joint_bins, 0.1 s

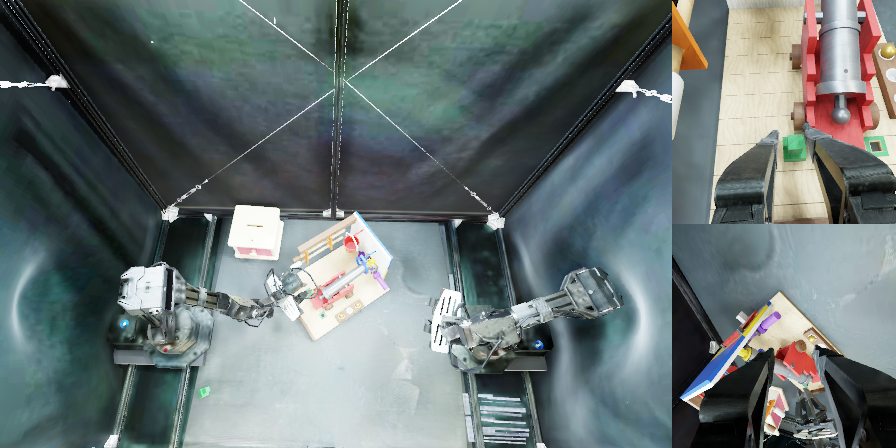R joints 17 -33 36 -26 87 -149, 35 -258 233, 42 11 -90, -89 22 -39, 30. L joints 9 8 52 131 29 -152, 141 82 62, 47 -67 -58, -82 -58 0, 18. Camera -209 9 1248, 44 -1 -90, 2 -100 2

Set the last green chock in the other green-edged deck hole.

128 128 128 128 128 128 126 118 121 131 109 130 141 69
